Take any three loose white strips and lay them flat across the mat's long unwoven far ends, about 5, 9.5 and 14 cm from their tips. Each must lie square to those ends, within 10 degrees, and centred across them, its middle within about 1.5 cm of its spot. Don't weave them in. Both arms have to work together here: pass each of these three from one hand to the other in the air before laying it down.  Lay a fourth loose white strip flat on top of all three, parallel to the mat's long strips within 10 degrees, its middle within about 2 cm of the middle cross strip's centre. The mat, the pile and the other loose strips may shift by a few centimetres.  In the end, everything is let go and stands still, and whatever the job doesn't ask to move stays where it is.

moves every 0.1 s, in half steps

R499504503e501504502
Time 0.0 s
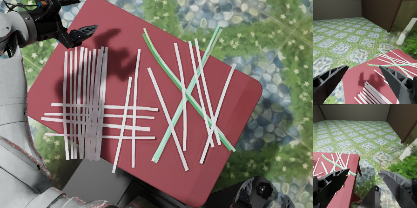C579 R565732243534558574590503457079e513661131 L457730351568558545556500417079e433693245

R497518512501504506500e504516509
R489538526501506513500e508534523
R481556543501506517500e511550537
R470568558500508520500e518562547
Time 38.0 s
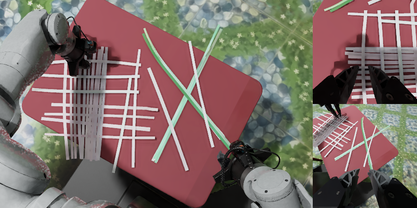C579 R546755266478587544590500545027e591660177 L448791338526596499495500400023e418680277

hold
hold
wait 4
L500490500
L500480500
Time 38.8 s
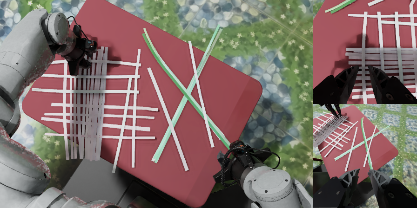C579 R546755266478587544590500545027e591660177 L449790338527596499494501400023e417680276

L506464493502506504500
L515452485504510505500
L542454467508524509500
L562462452511536515500
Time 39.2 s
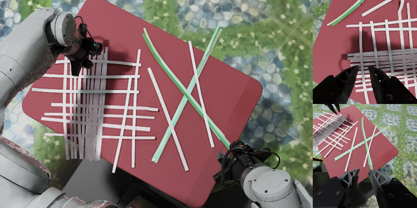C579 R546755266478587544590500545027e591660177 L452782336522598501486504401023e411678273

L588474436511546517500
L595480432513552521500
L601488427514552522500
L607492429515552520500
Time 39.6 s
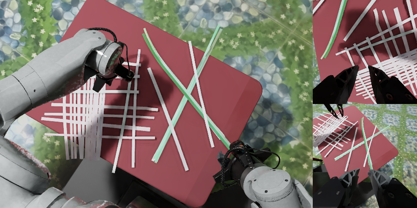C579 R546755266478587544590500545027e591660177 L472778322505600508448509415023e413679273

L608504426514552518500
L604512428515552520500e567534500
L601520427513552521500e581536496
L601524427513550521500
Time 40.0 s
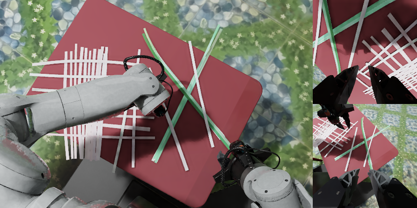C579 R546755266478587544590500545027e591660177 L493781309495598520419507442023e427685273

L586524437513544521500
L578522443510540518500
L550516464507528512500
L530510479505516507500
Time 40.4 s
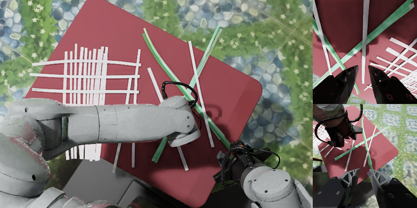C579 R546755266478587544590500545027e591660177 L507784299491595529407502464023e441689272

L509506492502508506500
L504502494
hold
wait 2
L498504501
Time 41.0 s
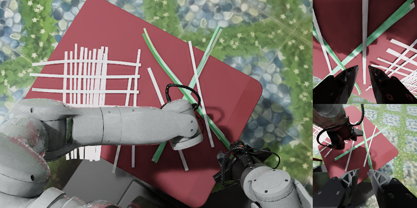C579 R546755266478587544590500545027e591660177 L507785298490595529406500466023e443689272

L500508500
L500510500
L502512499
L499512498
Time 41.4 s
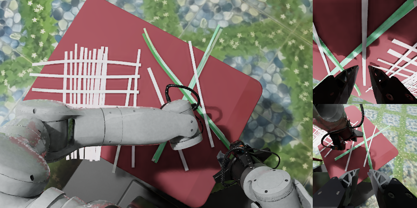C579 R546755266478587544590500545027e591660177 L507787299490595530406500466023e444690271

L499512498
L499512498
L500512496
L500512496
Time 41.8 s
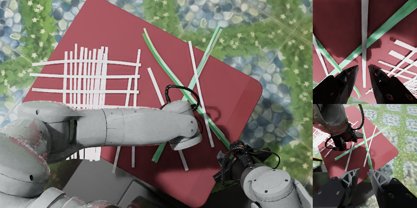C579 R546755266478587544590500545027e591660177 L507789299490595530406500466023e445690271

L498512496
L498512496
L498512496
L500510496
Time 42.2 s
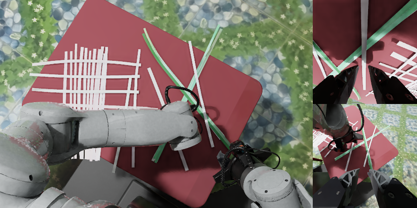C579 R546755266478587544590500545027e591660177 L507791299490595530406500466023e445690270

L498508496
L501508497
L501508497
L501508497
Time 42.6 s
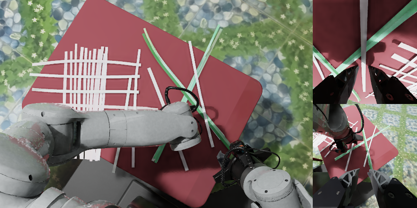C579 R546755266478587544590500545027e591660177 L507792299489595530406500466023e446690270

L499508498
L500500500
L500500500
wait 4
L497502499
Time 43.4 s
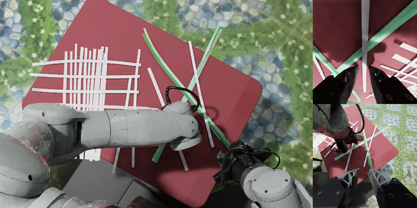C579 R546755266478587544590500545027e591660177 L507793299490595530406500466023e447690270

L497502499500500500482
L499502498500500500482
L497502499500500500492
hold
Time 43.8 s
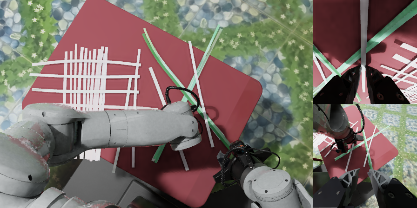C579 R546755266478587544590500545027e591660177 L508793299490595530406501466009e446690270

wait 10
L499492498
L499482498
L495464504
L489452509
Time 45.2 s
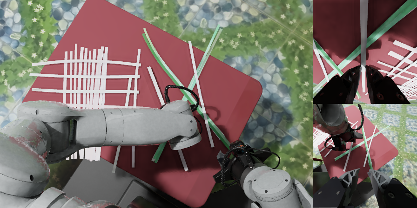C579 R546755266478587544590500545027e591660177 L506788299489595529406500467009e443689271

L466456521502506499500
L446464532501512497500
L417482544500514500500
L404494551500516500500
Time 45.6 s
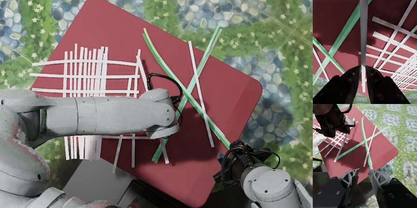C579 R546755266478587544590500545027e591660177 L493783306492595530403500475009e428684276

L395502553500516500500
L395502553500516500500
L393502554500516500500
L393502556502516499500
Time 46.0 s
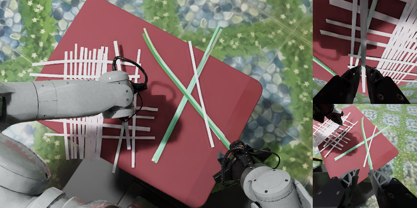C579 R546755266478587544590500545027e591660177 L471783317497595530401501487009e412674280

L392502557503516501500
L393502554501516502500
L401502549501514502500e459460500
L410502545501512502500e468468496
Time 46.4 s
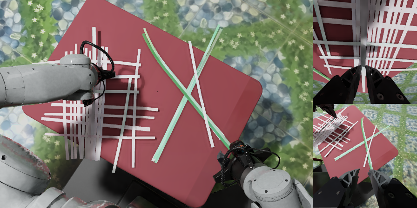C579 R546755266478587544590500545027e591660177 L453784327500595531400501498009e403665282

L439502530500508500500
L459500522501506502500
L486500508
L495500504
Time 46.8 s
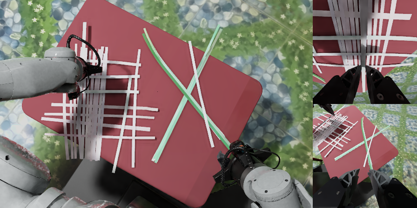C579 R546755266478587544590500545027e591660177 L444784331501595531400500502009e400662282

hold
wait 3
L503510503
L503518503
L504520500
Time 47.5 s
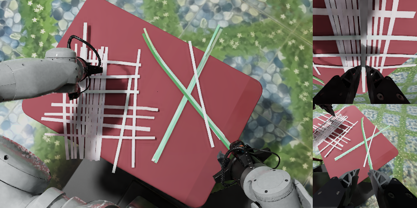C579 R546755266478587544590500545027e591660177 L444786331501595531400500503009e401663281

L503514501
L503510501
L501510502
L503512501
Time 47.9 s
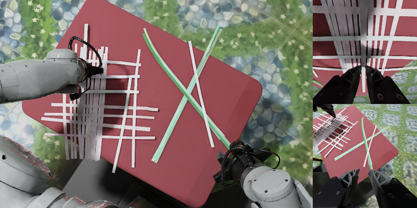C579 R546755266478587544590500545027e591660177 L444789332501595531400500503009e403665281

L503512501
L502510499
L502508499
L502504499500498500516
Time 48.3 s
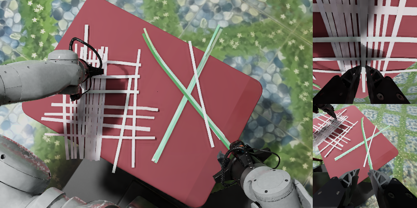C579 R546755266478587544590500545027e591660177 L444791331501595531400500503011e404667281

L503500501500498500516
L501500502502500499510
hold
hold
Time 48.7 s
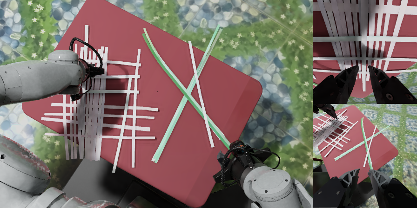C579 R546755266478587544590500545027e591660177 L445791332501595531400500502023e404667281

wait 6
L500490500
L500482500
L493462499
L489446494
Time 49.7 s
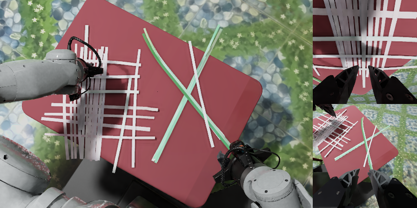C579 R546755266478587544590500545027e591660177 L444786331501595531400500502023e400662281

L472436481500500500526
L461434469500500500526
L444436454499502503514
L438440446
